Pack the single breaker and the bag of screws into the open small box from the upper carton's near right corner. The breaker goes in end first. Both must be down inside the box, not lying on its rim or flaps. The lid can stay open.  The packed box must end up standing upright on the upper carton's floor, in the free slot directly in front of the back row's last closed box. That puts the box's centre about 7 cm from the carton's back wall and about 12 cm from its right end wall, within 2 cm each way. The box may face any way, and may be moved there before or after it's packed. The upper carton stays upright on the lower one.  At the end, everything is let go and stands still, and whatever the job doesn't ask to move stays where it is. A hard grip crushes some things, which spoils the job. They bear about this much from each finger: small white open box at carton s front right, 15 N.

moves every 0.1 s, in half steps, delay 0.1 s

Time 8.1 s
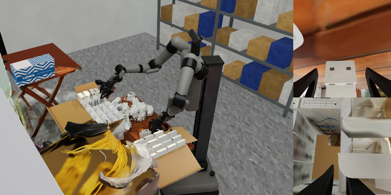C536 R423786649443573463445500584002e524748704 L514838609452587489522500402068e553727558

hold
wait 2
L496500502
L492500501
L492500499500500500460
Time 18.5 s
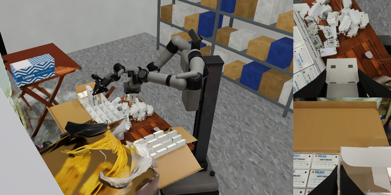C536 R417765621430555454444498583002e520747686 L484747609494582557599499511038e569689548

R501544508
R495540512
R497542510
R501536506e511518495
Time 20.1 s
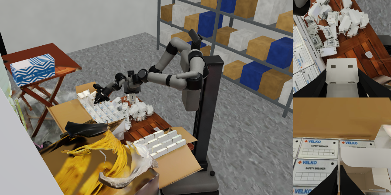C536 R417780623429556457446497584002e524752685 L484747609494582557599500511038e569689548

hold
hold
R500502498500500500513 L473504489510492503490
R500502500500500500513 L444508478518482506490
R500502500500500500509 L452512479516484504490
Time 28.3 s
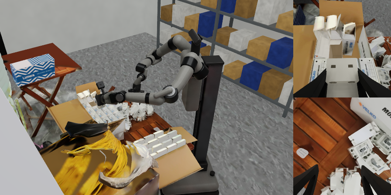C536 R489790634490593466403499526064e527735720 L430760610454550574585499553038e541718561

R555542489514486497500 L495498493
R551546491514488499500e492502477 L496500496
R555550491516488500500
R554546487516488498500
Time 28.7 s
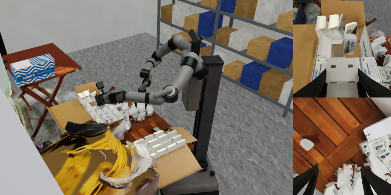C536 R501800632494597475401498516064e526736715 L430759609454550573584500554038e541718561

R552544485514488497500
R554550487516488500500e494516463
R539536494510492499500e494504477
R539532492508492497500
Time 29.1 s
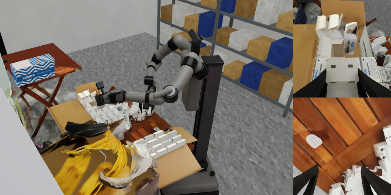C536 R511809629498599485400499508064e525739709 L430759609454550573584500554038e541718561

R537534490512492499500
R554546487514488499500
R541534488508492499500
R531526493508494499500
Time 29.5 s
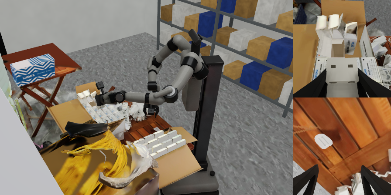C536 R518815627498600491400499502064e525743703 L430759609454550573584500554038e540718561

R526526497508494499500e500508476
R533526495508494499500e500508478
R526520497506496499500
R517514494504496500500
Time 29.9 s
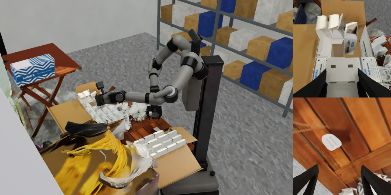C536 R521819626498600496400498499064e525745699 L430759609454550573584500554038e540718561

R520514498
R520514500504496498500
R516512502
R514512501
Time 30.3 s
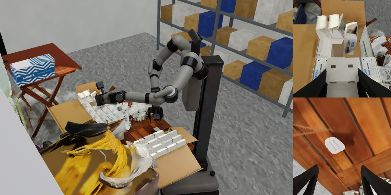C536 R523821625499600498400499497064e525746697 L430759609454550573584500554038e540718561

R512510501504498498500
R512512503
R512508499
R512508501
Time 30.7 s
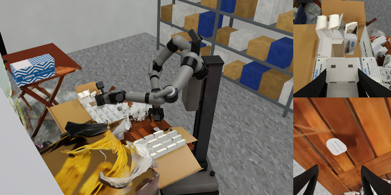C536 R525822625499600499400499497064e525746695 L430759609454550573584500554038e540718561

R508506505
R506504505
R506504505
R506504505
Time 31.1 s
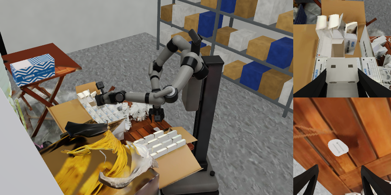C536 R525823625499600499400499496064e526747695 L430759609454550573584500554038e540718561

R506502503
hold
hold
hold
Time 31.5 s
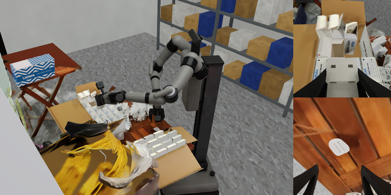C536 R526823625499600500400499496064e526748695 L430759609454550573584500554038e540719562

R504530500 L488502523495500506490
R508560501 L473504546493500511490
R512570499 L472502561493502513490
R511552495 L471502567492504515490
R505540490 L467504567490502517490
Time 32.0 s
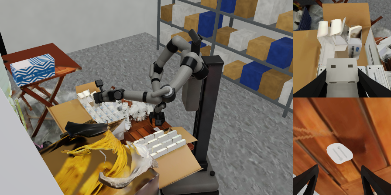C536 R526835626498600501400499496064e527749693 L423760617448550569583511554038e536720567

R505528492 L474508558493502511490
R505524494 L475506564493504511490
R505522492 L469506565490502515490
R503520494 L476504562493502513490
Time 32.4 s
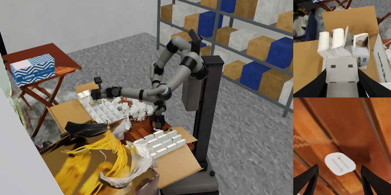C536 R527840626498600501400498496064e528751692 L417761627443550565581522554038e531722574

R503510494 L484510555495504512490
R503506494 L484520541495502510490
R503504494 L492534523
R503504494 L502538518
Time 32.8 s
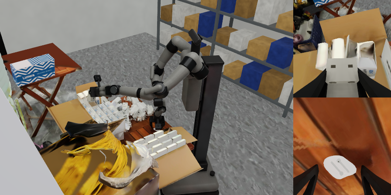C536 R527841626499600501400499496064e528751691 L413765635441548564580529552038e528724581

R503506494 L509524511502502498490
R503506494 L511510507505502494490
R503504494 L506504505507502489490
R503504494 L500502504512502485490
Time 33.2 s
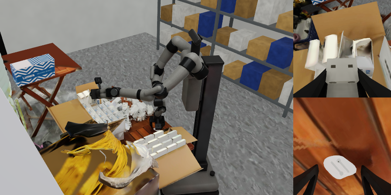C536 R527841626499600501400499496064e528751691 L415768636443549566582525552038e527726583

R503506494 L492504497512500483490
R503504494 L494504503512502481490
R503504494 L495504508510504485490
R503506494 L495504510507504491490
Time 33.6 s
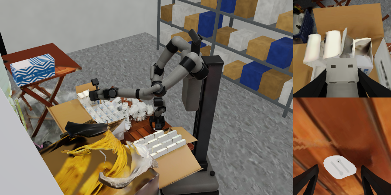C536 R527841626499600501400499496064e528751691 L412770634448550569583511555038e525725587

R503504494 L497506508505502494490
R503504494 L499504510505504494490
R503504494 L497502508505504494490
R503504494 L497502508505504494490
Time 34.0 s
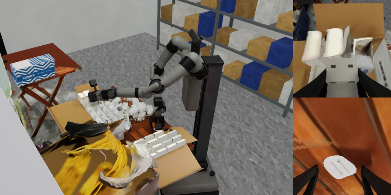C536 R527841626499600501400499496064e528751691 L411772634450551570583505555038e523724591

R503506494 L501500510504504498490
R503506494 L503498512
R503504494 L503498506
R503504494 L503500506
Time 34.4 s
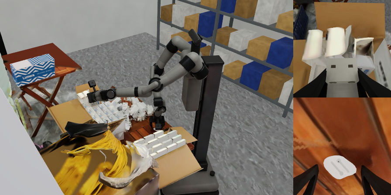C536 R527841626499600501400499496064e528751691 L411772634451551571583504555038e522723593

R503504494 L501498506
R503504494 L501498506
R503504494 L503498506
R503504494
R503506494
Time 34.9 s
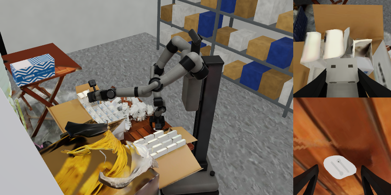C536 R527841626499600501400499496064e528751691 L411771635451550572584504554038e522723594

R503506494
R503504494
R505504494
R503506494
R503504494
R503504494498498500495 L498510502500498498507
R503504494498498500495 L494522501502494496500
R503506494498500500495 L494534501502494496500
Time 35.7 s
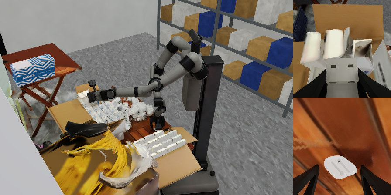C536 R527841626499600501400499495060e528751691 L410772634451550571583503555038e522724595

R499504494498500500495 L500540504
R501504494498500500495 L502544504502498496500
R499504494498500500495 L502544504502496496500
R496504496498500500495 L503530506500498498514
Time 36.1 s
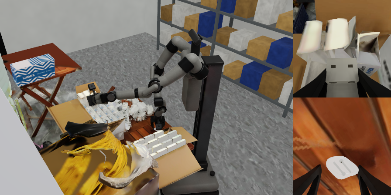C536 R528841626500600501400500495054e528751691 L410781634450550570582501557039e522727598

R495504493498502502495 L501508508500500500511
R492504495498502502495 L498494504500500500507
R492504495498500502495
R492504495498500502495
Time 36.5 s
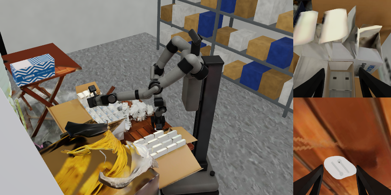C536 R528841626501600501400501495047e528751691 L410782635450550571582501557049e522730599

R494500497498502502495
R494498497498502502495
R494498497498500502495
R496500498498500502495
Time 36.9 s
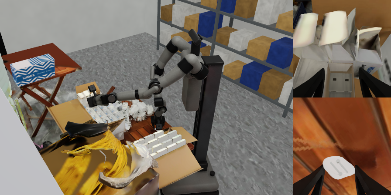C536 R528841626500600501400500495045e528751691 L410782635450550571582501557049e522729599

R496482500498500500507
R494464499
R496448498 L506470497502502502500
R490464501 L512462479500500500500
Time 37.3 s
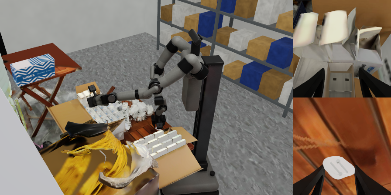C536 R529835625500600500400500495044e528750692 L412780638452549573583499555049e523727596

R494464503 L514434441496494502500
R495452506 L523440416496492504500
R494440499 L534454419
R494442499e503506512 L536470423
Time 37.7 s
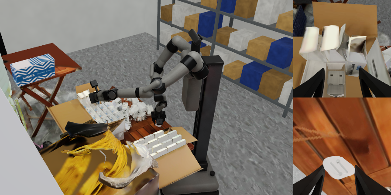C536 R528826625500600500400500495044e527749694 L417767629451548572583501556049e527720582

R496444504e503504512 L543484428498498498500
R500446502 L545484432e545494428
R504446502 L545482434e547492432
R494464503 L529494455
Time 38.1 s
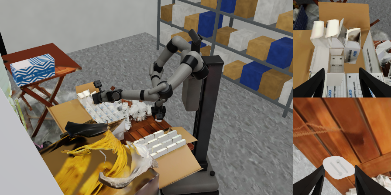C536 R529816625502600499400502495044e526748696 L426762618452549573584501555049e535717568

R488484503 L529496451498498498500
R496496504 L539488452
R498496502 L550484445
R498496502 L531490455
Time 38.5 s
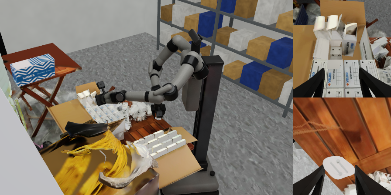C536 R528814625501600499400501495044e525746696 L432760609452550572583501556049e542714560

L532488459
L542482460502504500500
L547482448
L531490455
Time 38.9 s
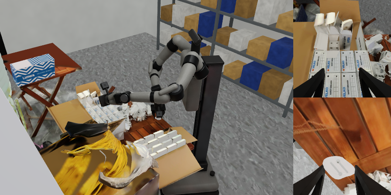C536 R528814625501600499400501495044e525746696 L439755600452550572584501555049e549710555

L529494471
L528492481
L526492477500502498500
L521494474
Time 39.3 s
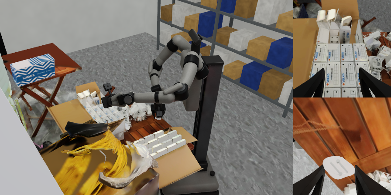C536 R528814625501600499400501494044e525746696 L443754594452550572584501555049e554707551

L520494484
L517498492
L513500491
L513500493
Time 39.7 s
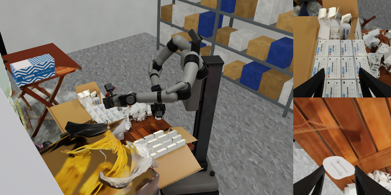C536 R528814625501600499400501494044e525746696 L446752591452551572584501555049e557705550

L513500493
L513500493
L511500493
L510500497
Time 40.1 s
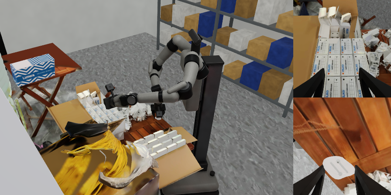C536 R528814625501600499400501494044e525746696 L447751590452551572584501555049e558704549

L508502499
L506502503
L506504503
L506504503
L506504503
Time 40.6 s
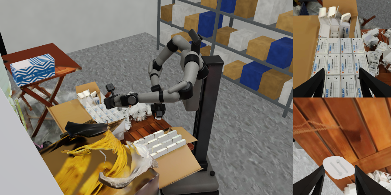C536 R528814625501600499400501494044e525746696 L448751590453551572584501554049e558703549

hold
hold
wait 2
R463472508490508501500
R426444517480516502500
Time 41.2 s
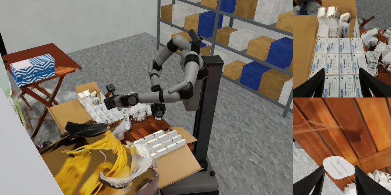C536 R527812625502600497400502496044e524742699 L448752590453550572584500554049e559703549

R397428524477522506500
R401432528479522506500
R411436525478520504500e498416564
R409436527478520504500e504418561
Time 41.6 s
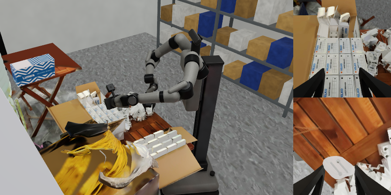C536 R507797629497598480401499511044e522729711 L448752590453550572584500554049e559703549

R407432527478520504500
R409434523476520504500
R417444522476520504500
R417452522478522504500
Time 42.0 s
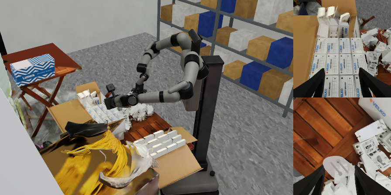C536 R488784634489593465403498525044e524718720 L448752590453550572584500554049e559703549

R428464519481524504500
R434472515485526507500
R451484511491522505500
R451492511489524505500
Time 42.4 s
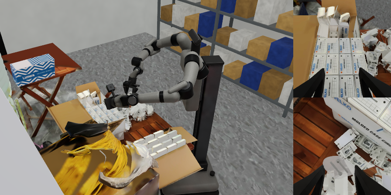C536 R474775637478588458409496540044e525716724 L448752590453550572584500554049e559703549

R441490510487528507500
R453494509489522505500
R453496507489522505500
R443490506485528507500
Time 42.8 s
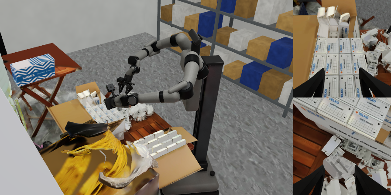C536 R464772639466583456417495555044e525719725 L448752590453550572584500554049e559703549

R451492507489522505500
R455494504489522505500
R443488502485526507500
R453492503487522505500
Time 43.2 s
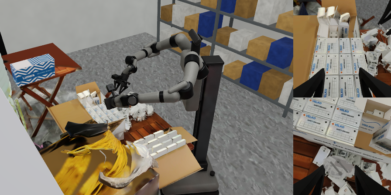C536 R452767641453577457429496570044e525719723 L448752590453550572584500554049e559703549

R453496503489522505500
R442494500487526507500
R445482509493522509500e487380465
R430460497497514514500e484444458
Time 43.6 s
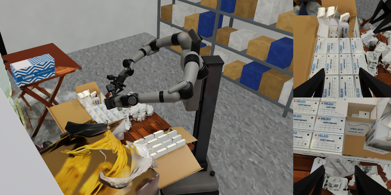C536 R443770644446574461441499581044e522712719 L448752590453550572584500554049e559703549

R428480475493508509500
R447516471494504501500
R462528474
R470526475
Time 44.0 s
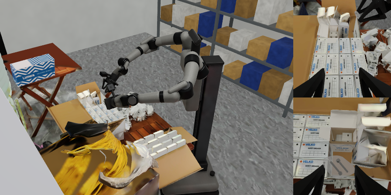C536 R431767641440570462445499584044e519707711 L448752590453550572584500554049e559703549

R474520475e486502458
R482520478e490496463
R484514482
R484500480
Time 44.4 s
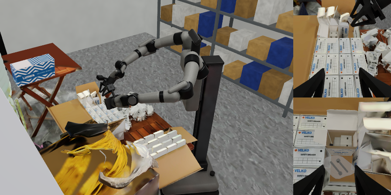C536 R426772639441571462445500584044e517709705 L448752590453550572584500554049e559703549

R486500482
R489504487
R491506489
R491508489
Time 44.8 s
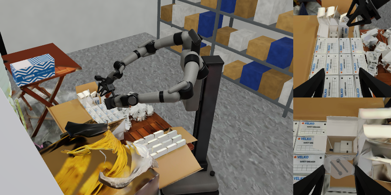C536 R424771637441570461445500584044e516709702 L448752590453550572584500554049e559703549

R491508489e496494478
R495508489e498492480
R499502490
R497496490
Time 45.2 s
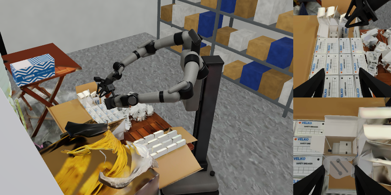C536 R423773636441571462445499584044e516708699 L448752590453550572584500554049e559703549

R499498492
R501502494
R501502494
R500500496
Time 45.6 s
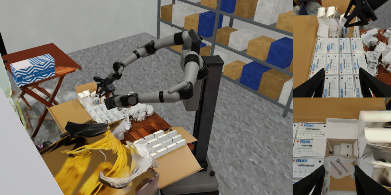C536 R422772636441570461445500583044e516708698 L448752590453550572584500554049e559703549

hold
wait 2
R477512488
R458522476
R473516471
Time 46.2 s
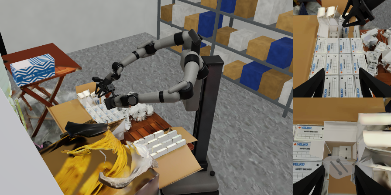C536 R416773635439569462446499584044e515709693 L448752590453550572584500554049e559703549

R487526465
R479528474500500498500
R478526482
R492518477
